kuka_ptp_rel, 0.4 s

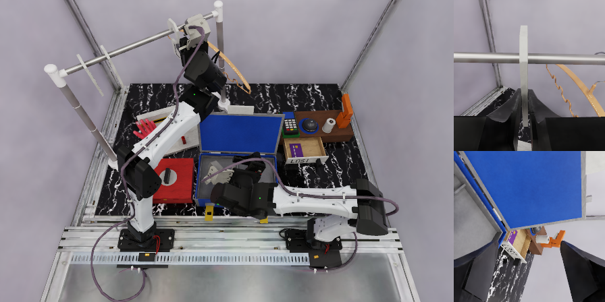R joints 80 81 60 -35 68 -17, 205 -68 221, 95 3 -30, 29 -30 91, 76. L joints -39 111 115 26 -71 29, 463 151 475, 80 57 18, 58 -81 1, 7. Camera -171 12 947, 50 0 -86, 0 -100 0

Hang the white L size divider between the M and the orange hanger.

R: GRIP(76.7)
L: PTP_REL {A1 2.32, A2 1.38, A3 2.84, A4 -4.30, A5 1.92, A6 -3.02}
L: GRIP(0.0)
